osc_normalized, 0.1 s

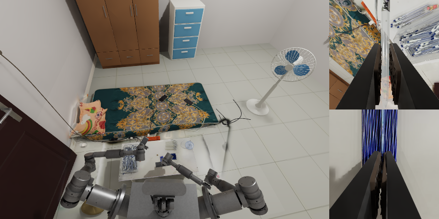R 359 15 23, 27 4 -96, 18 -98 1, 1. L 439 205 306, 46 12 -88, -80 49 -35, 7. Camera -87 4 1498, 62 1 -79, 3 -100 1

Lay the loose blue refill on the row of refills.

[0.000, 0.000, 0.000, 0.000, 0.000, 0.000, 1.00, 0.000, 0.000, 0.000, 0.000, 0.000, 0.000, 0.90]
